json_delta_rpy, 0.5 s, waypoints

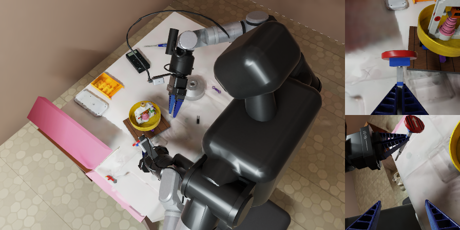R 312 -20 203, -25 73 -63, 63 -37 -68, 61. L 324 144 113, 80 -18 -57, -20 -98 3, 8. Camera -42 415 1153, 32 -39 -86, -78 -62 -1

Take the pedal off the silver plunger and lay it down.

{"right": {"position": {"x": -3.9, "y": 33.5, "z": -9.7}, "rotation": {"roll": 0.3, "pitch": -0.4, "yaw": 0.5}}, "left": {"position": {"x": -35.6, "y": -33.9, "z": 13.7}, "rotation": {"roll": -1.3, "pitch": -11.9, "yaw": -13.1}, "grip": 0.00}}
